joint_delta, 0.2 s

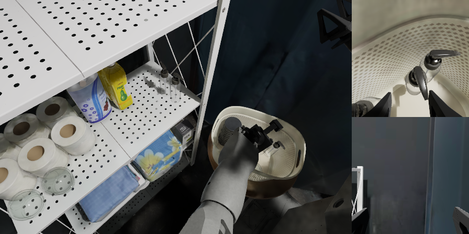R joints 12 -5 -4 147 -4 -22 0, 457 -236 340, 92 2 38, 0 -100 4, 89. L joints 47 30 -92 -94 25 16 34, 361 -149 -173, -22 -72 -66, -96 29 0, 39. Camera 340 400 610, 40 -35 -85, -66 -76 1

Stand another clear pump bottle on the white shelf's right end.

L491500502494503509480501
